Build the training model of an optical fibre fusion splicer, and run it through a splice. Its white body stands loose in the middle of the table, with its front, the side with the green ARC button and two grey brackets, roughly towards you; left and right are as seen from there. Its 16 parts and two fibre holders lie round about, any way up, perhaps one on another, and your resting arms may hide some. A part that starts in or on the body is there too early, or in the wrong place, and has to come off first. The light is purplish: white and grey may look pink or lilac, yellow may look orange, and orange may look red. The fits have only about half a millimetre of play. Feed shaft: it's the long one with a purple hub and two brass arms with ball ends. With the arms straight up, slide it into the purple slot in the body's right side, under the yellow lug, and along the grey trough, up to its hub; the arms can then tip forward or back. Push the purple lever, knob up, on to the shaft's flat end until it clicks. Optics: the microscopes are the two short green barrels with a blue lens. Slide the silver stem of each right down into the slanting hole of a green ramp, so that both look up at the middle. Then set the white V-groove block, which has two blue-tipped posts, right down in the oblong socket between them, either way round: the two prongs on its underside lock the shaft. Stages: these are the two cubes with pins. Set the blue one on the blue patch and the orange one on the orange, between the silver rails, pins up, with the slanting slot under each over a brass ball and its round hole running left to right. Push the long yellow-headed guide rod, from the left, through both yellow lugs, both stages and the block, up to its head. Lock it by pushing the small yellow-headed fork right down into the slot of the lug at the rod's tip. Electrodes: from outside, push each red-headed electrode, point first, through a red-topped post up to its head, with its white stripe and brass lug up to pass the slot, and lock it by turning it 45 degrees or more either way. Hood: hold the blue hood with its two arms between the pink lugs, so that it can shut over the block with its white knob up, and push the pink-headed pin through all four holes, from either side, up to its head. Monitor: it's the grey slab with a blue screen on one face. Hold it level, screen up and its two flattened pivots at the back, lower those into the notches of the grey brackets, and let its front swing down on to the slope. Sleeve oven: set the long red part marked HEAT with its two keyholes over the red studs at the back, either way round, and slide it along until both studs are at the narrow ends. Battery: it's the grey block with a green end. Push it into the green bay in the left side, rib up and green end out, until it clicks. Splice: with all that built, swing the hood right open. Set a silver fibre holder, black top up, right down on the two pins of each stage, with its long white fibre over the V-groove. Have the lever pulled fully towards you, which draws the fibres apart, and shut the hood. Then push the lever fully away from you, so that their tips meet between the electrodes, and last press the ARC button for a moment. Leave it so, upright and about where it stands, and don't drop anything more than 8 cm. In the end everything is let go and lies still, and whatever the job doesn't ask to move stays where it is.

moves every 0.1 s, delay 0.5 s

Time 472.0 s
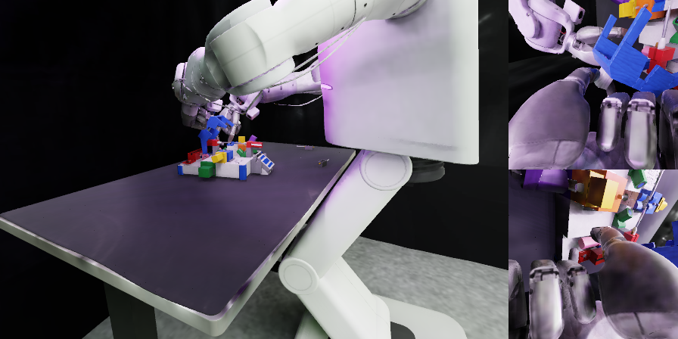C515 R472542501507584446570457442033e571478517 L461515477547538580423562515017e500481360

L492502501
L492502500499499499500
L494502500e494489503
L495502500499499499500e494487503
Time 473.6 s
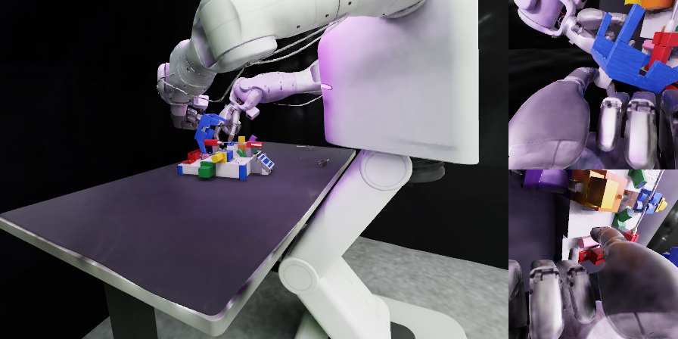C515 R472542501507584446570457442033e571478517 L453516480552534578433573513018e494472369

L495501500
L496501499
L497502499
L497502499
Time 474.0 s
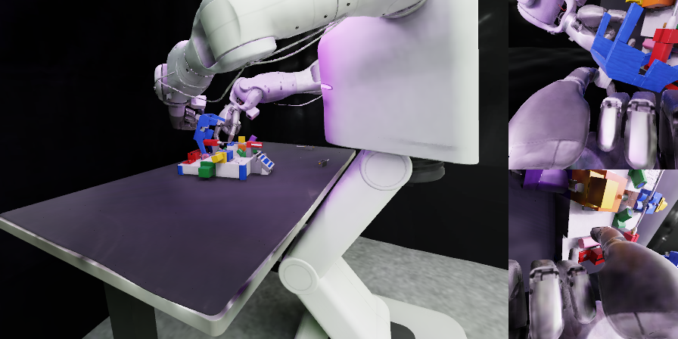C515 R472542501507584446570457442033e571478517 L452516480553533578435575512018e494471371

L497502499
L497502499
L497502499
L497501499
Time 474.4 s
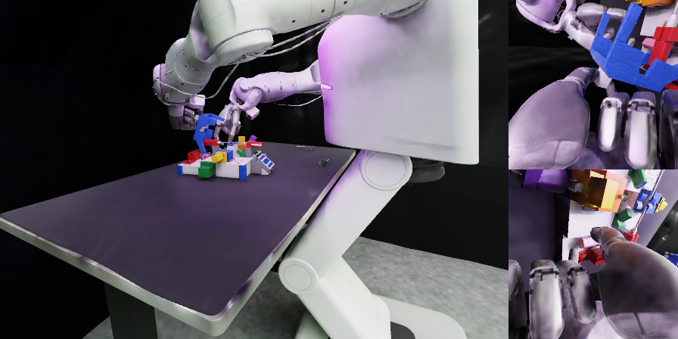C515 R472542501507584446569457442033e571478517 L451516480553533578435575512018e493469372

L497501499
L497502499
L497502499
L497502499
L497502499
L497501499
L497501499499499500520
L497502499499499500520
L500501500500500500511
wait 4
L496497498
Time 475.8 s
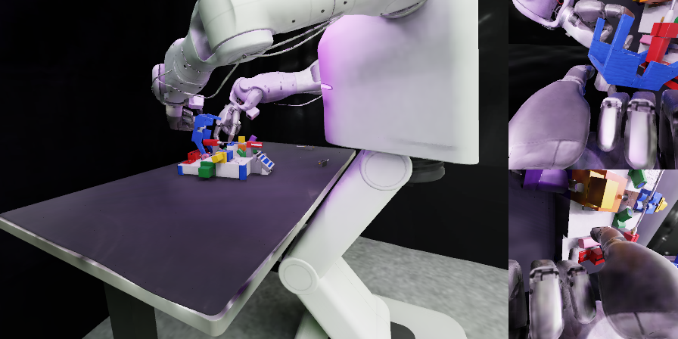C515 R472542501507584446569457442033e571478517 L450517480552534578435575510034e493469372

L492494495
L491492494
L490492493
L489492493
L492494495e497489501
L497498498e497490501
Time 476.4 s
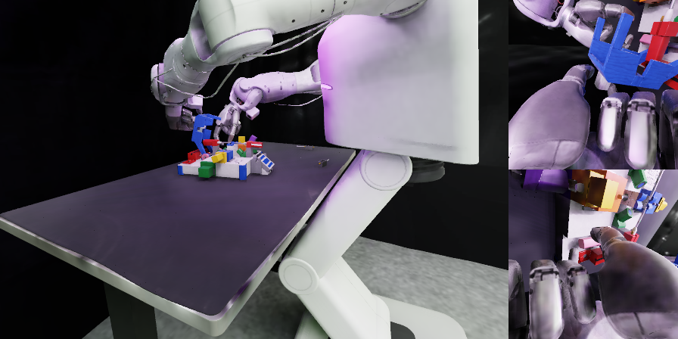C515 R472542501507584446569457442033e571478517 L449516479552534578435575510034e493468372

L498498499
hold
hold
hold
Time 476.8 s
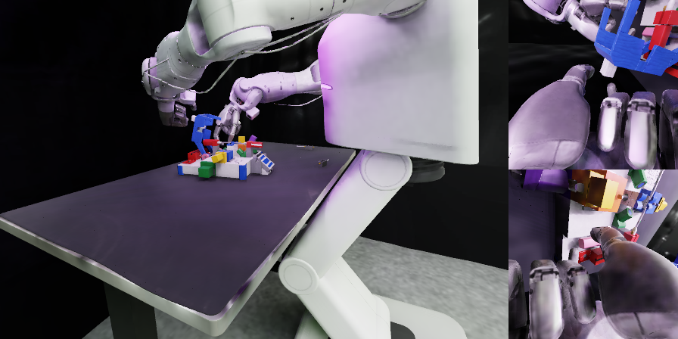C515 R472542501507584446569457442033e571478517 L445513476552534578435576510034e492466372

hold
R500503498
R499505497
R499506496
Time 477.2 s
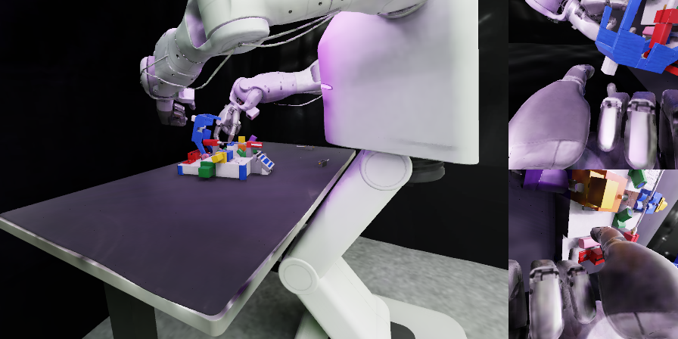C515 R472542501507584446569457442033e571478517 L445513476552534578435575510034e492464372

R499505496
R499504496
R499504496
R499504496
R499503497
R499502497
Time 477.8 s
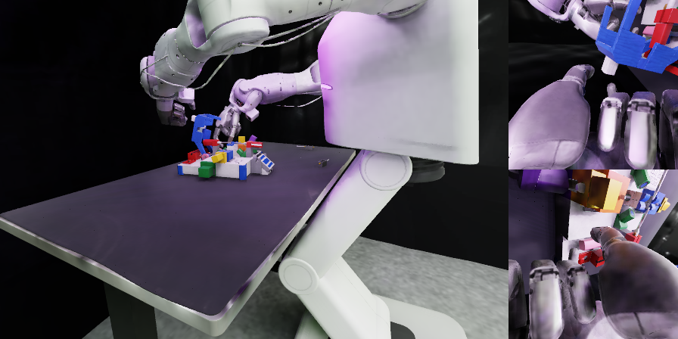C515 R472544500507584446569457442033e571479516 L445513476552534578435575510034e492464372

R499502497
R499503497
R500503497
R500502497
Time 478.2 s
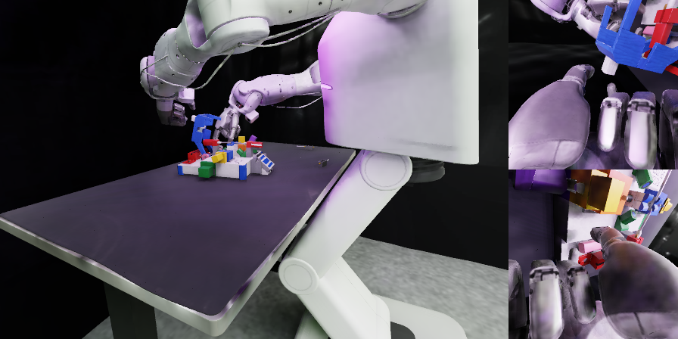C515 R472545499507584446569457442033e570479515 L445513476552534578435575510034e492464372

R499502497
R499502498
R499501498
R499501497
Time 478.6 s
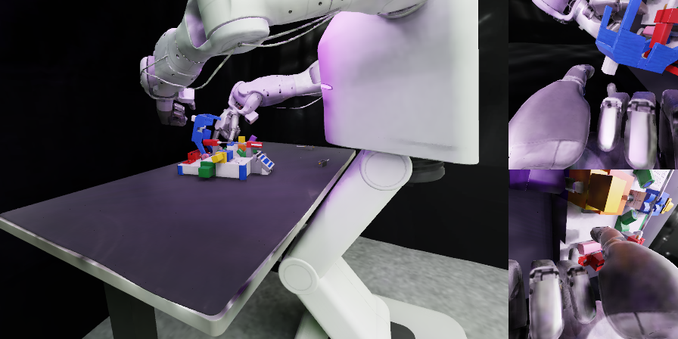C515 R472546498507584446569457442033e570479514 L445513476552534578435575510034e492464372

R499501496
R500501497
R500500498
hold
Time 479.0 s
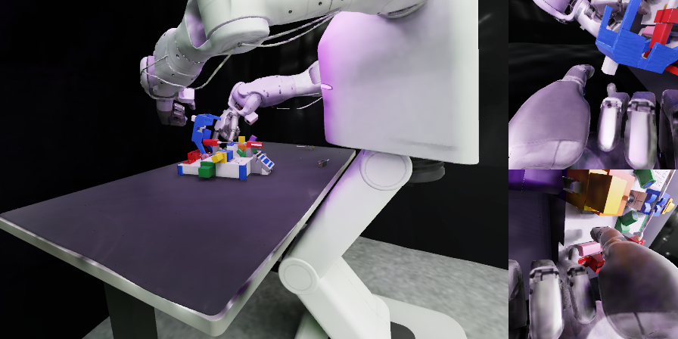C515 R471547497507584446569457442033e569480514 L445513476552534578435575510034e492464372

hold
hold
hold
hold
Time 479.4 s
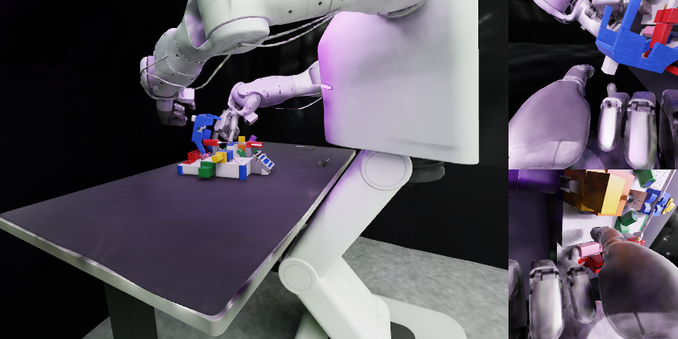C515 R471547496507584446569457442033e569480513 L445513476552534578435575510034e492464372

R497497503499500501522
R495493507499500501522
R495494506499500501510
R493496503
R491496501499499501500
R490495500498499502500
R492496500
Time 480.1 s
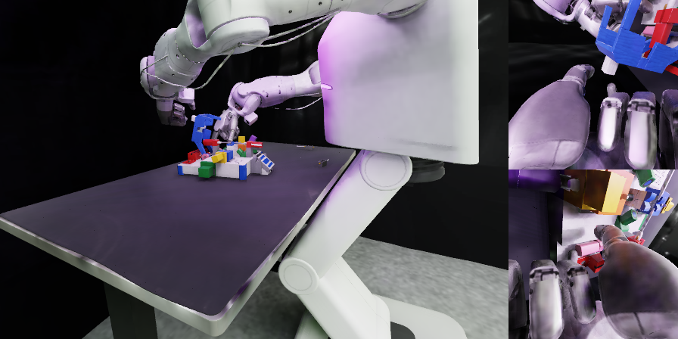C515 R470546497507583445570457443052e568479513 L445513476552534578435575510034e492464372

R493499498
R495500496
R495500495500500501500
R495501497
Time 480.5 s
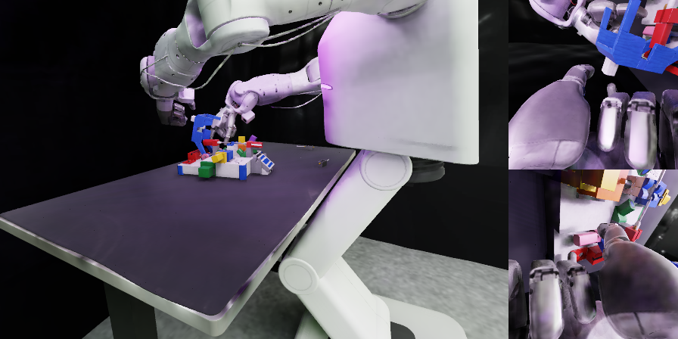C515 R467544498506582443571457445053e565478511 L445513476552534578435575510034e492464372

R496501497
R497500497
R497500497500500501500
R497501498
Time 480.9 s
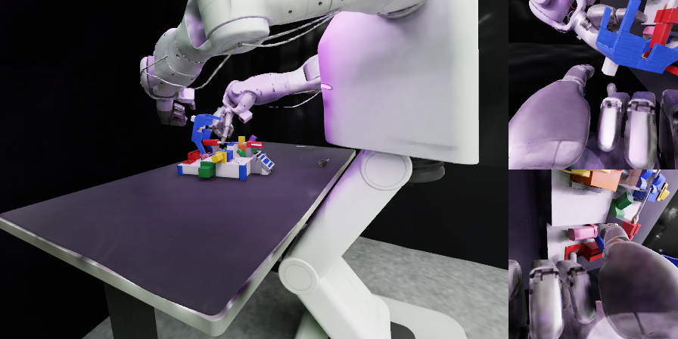C515 R464544496505582443571457445053e563477509 L445513476552534578435575510034e492464372

R498501498
R498501498
R498501500
R498500500
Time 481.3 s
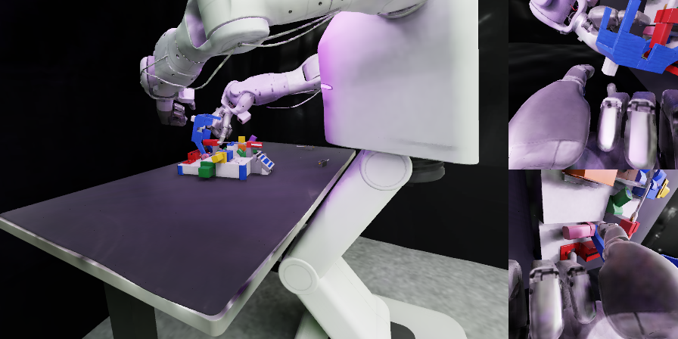C515 R463544494504582442572457445053e562477507 L445513476552534578435575510034e492464372

R498500499500500500500
R498501499
R498501499
R498500499
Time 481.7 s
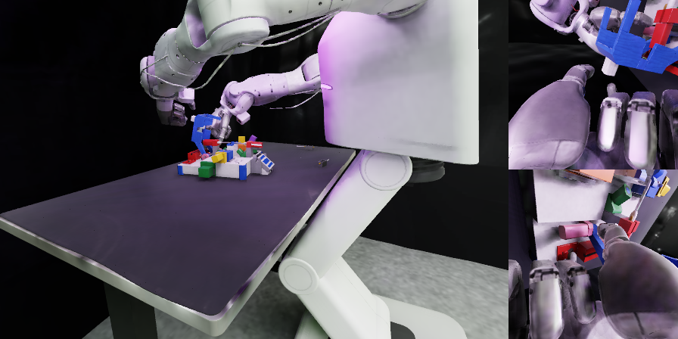C515 R462545493504581442572457445053e561477506 L445513476552534578435575510034e492464372

R497500499500500501500
R497500499
R498500498
R498500499
